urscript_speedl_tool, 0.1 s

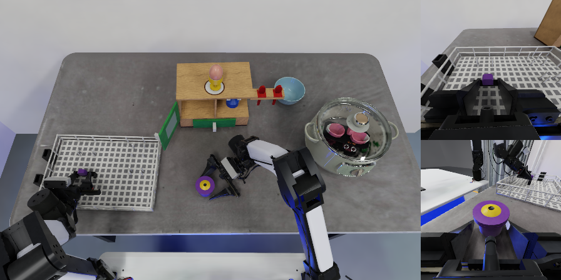R -7 898 281, -80 34 -49, -52 0 85, 69. L -417 873 318, 1 46 89, 100 1 -2, 42. Camera 915, 1 89 46, 100 -1 0

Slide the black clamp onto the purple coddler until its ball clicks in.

speedl(in_tool([0.000, 0.000, 0.000, -0.03, 0.00, 0.01]), a=5) # right
rq_move(64) # right
speedl(in_tool([-0.002, 0.002, -0.002, 0.00, 0.00, 0.00]), a=5) # left
rq_move(133) # left
